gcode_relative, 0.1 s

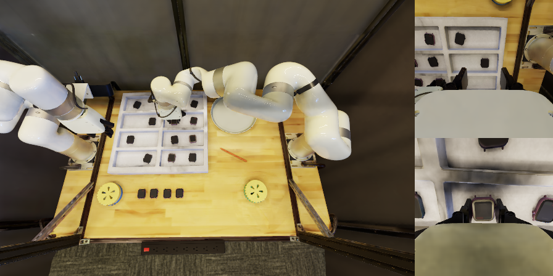R 162 97 33, 0 0 -100, 4 -100 0, 38. L -15 310 276, -1 0 -100, -1 100 0, 54. Camera -284 -73 886, 37 0 -93, -1 -100 0

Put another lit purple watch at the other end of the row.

T1 G91 G1 X0.0 Y0.0 Z0.0 A0.0 B0.0 C0.0 S26.5
T2 G91 G1 X0.0 Y0.0 Z0.0 A0.0 B0.0 C0.0 S54.1
